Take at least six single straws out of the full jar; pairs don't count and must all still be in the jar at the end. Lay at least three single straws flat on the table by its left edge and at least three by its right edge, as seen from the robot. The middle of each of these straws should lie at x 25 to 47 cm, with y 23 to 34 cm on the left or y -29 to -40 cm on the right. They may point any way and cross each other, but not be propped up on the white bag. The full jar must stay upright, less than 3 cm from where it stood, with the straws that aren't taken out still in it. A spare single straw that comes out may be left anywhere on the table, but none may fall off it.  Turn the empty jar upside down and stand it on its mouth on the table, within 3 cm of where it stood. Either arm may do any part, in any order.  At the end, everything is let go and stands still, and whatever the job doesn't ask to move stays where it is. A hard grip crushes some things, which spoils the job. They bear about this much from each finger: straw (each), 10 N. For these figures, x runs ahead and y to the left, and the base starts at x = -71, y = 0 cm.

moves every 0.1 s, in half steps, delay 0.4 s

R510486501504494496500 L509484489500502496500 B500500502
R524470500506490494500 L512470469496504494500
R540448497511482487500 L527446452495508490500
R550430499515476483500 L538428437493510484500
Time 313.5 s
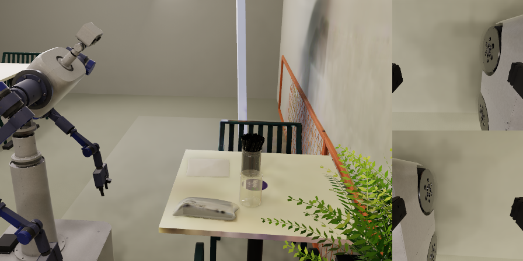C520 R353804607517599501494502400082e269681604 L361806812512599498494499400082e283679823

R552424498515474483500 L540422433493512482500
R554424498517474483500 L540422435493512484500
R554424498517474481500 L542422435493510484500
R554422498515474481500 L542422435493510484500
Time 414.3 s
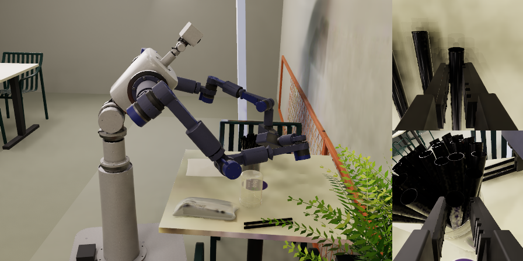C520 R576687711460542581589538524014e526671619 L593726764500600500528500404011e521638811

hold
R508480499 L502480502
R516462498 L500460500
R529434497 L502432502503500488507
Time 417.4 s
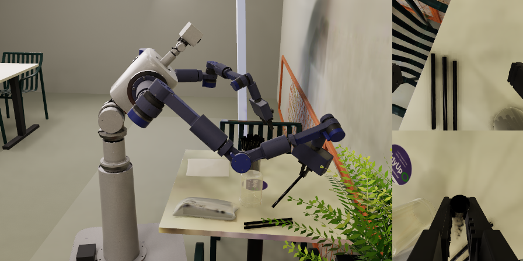C520 R607690634486592536565536433009e538655591 L594683763541591511527499404082e521621831

R478564479480522502500e470550502
R459612459464542502500e441586507
R444632443456554499500e418606508
R435622438456558495500e407604507
R438594442465552492500e413586506
R456556461479532493500e439554503
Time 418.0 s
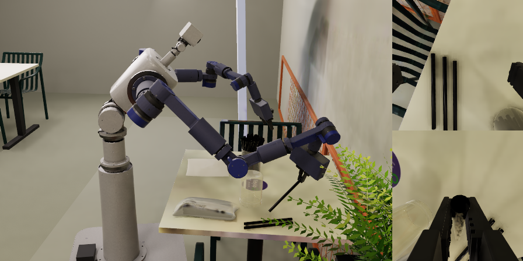C520 R604699631489595528555529422009e533661591 L594683763541591511527499404082e521621831

R480522483492512497500e476520501
R496504498
hold
hold
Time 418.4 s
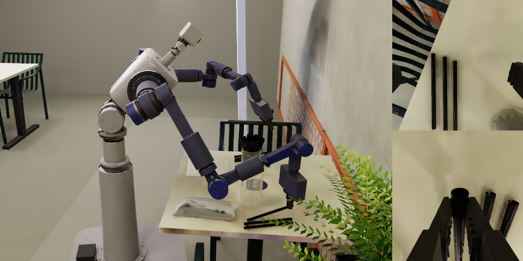C520 R592721619499600502522502402010e517680592 L593683763541591511527499404082e521621831

hold
R500512500
R500524500
R500530500
R500520500
R498508500500500502508
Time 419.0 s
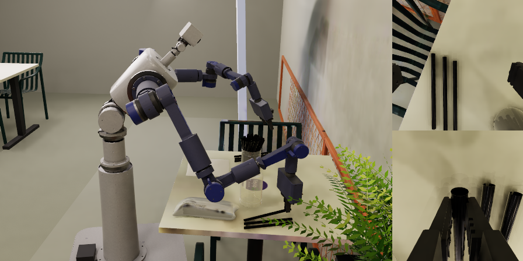C520 R591723618500600500519500402009e514682592 L594683763541591511527499404082e521621831

R500502500500500502508
hold
hold
hold
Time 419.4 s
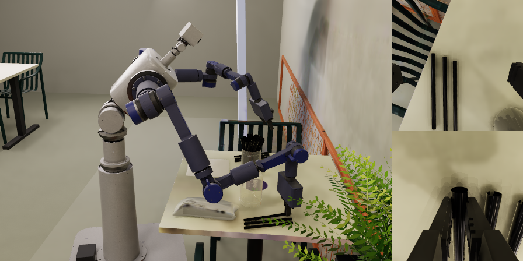C520 R591727618500600500518500402011e513683592 L594683763541591511527499404082e521621831

hold
R500480500
R500460500
R502432500501500488507
R502412500505500476507
R504404500506500470529
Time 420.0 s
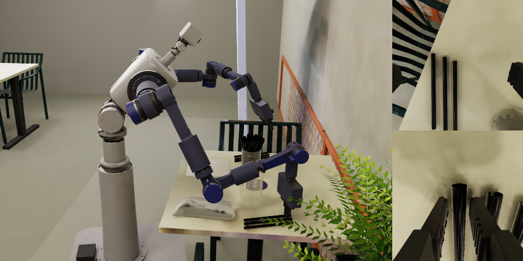C520 R591727618499600500518500402016e513683592 L594683763541591511527499404082e521621831

R502406498506500468526
R502408498506500466540
R502408500506500468534e493498471
R502416500505500472522e499494472
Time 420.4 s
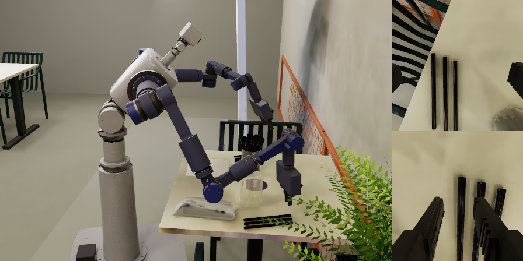C520 R591711619511599502519500402029e513683591 L593683763541591511527499404082e521621831

R502426498503500476505
R500460498502500486500
R500490500
hold
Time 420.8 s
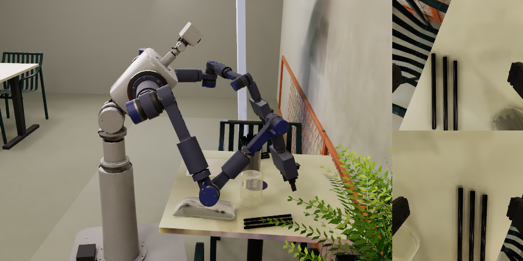C520 R592692619533594507519500402079e511683587 L593683763541591511527499404082e521621831

hold
hold
hold
hold
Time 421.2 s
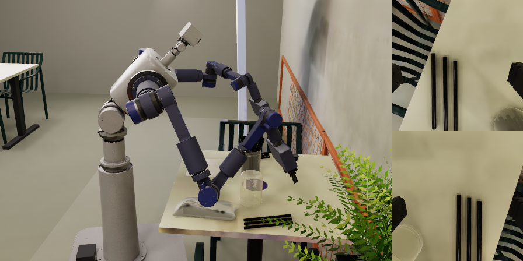C520 R592685619541591508519500402081e511683585 L593683763541591511527499404082e521621831

hold
hold
hold
hold
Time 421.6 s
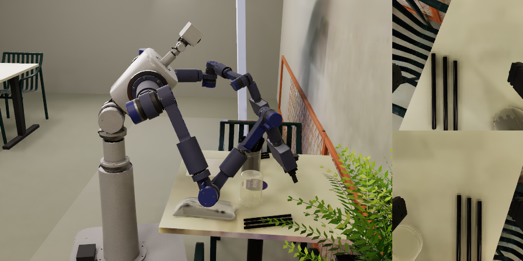C520 R592685619541591508519500402081e511683585 L593683763541591511527499404082e521621831

hold
hold
hold
hold
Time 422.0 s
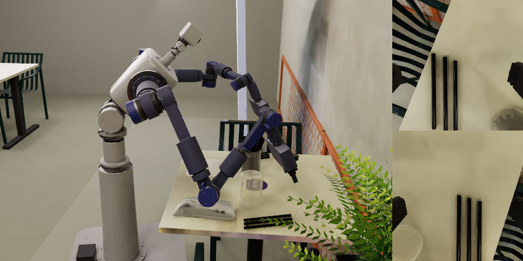C520 R592685619541591508519500402081e511683585 L593683763541591511527499404082e521621831

done
